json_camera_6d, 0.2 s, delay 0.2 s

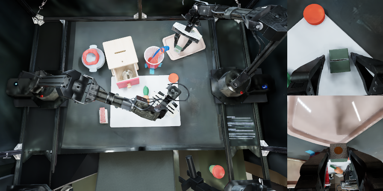R 190 -257 916, -22 55 80, 84 53 -13, 37. L 127 19 879, 40 -27 88, 76 64 -15, 56. Camera 888, 1 -22 -98
{"right": {"position": [0.190, -0.257, 0.916], "rotation": [0.497, -0.643, 0.583, 0.838, 0.530, -0.130], "gripper": 0.037}, "left": {"position": [0.127, 0.019, 0.879], "rotation": [0.516, -0.723, -0.460, 0.758, 0.635, -0.148], "gripper": 0.056}}

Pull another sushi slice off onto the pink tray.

{"right": {"position": [0.186, -0.321, 0.951], "rotation": [0.463, -0.669, 0.582, 0.862, 0.493, -0.119], "gripper": 0.020}, "left": {"position": [0.115, 0.034, 0.874], "rotation": [0.513, -0.724, -0.461, 0.758, 0.634, -0.152], "gripper": 0.056}}
